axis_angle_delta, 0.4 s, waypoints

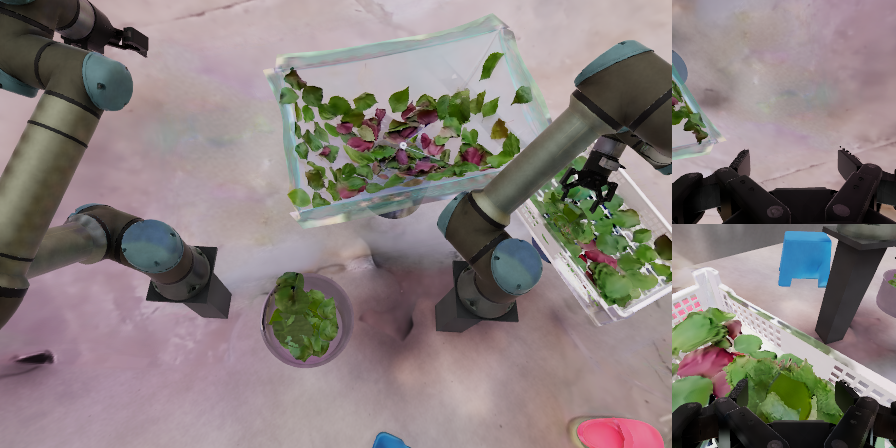R 299 -739 334, -68 26 -68, 34 94 2, 88. L 368 476 799, 48 2 -88, -1 100 1, 88. Camera -315 -11 1466, 41 1 -91, 5 -100 1

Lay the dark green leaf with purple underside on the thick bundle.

right position: 6.0 2.8 13.2; rotation: -0.81 -0.36 -0.47 28.0; gripper: 8.7
